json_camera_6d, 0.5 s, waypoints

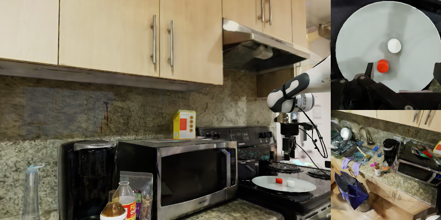R 585 233 1005, -1 100 -3, -68 -3 -73, 88. Camera 390, -1 -100 5
{"arm": {"position": [0.585, 0.233, 1.005], "rotation": [0.730, -0.017, -0.684, -0.684, -0.031, -0.729], "gripper": 0.088}}

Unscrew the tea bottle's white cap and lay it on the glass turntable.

{"done": true}
